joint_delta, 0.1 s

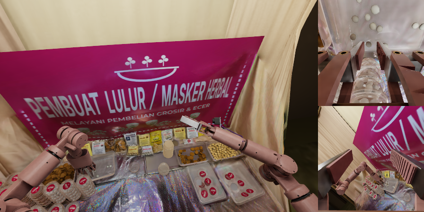R joints -98 79 88 -113 107 40 -40, 450 -87 454, 46 88 13, 71 -28 -65, 68. L joints -104 -99 99 -85 -2 96 -42, 444 369 47, 0 0 -100, 30 -95 0, 24. Torso joints 216. Base. Camera 57 1 833, 77 0 -63, 1 -100 0

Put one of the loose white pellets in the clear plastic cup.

R500500500500500500500501 L500500500503500497500499 B500500500
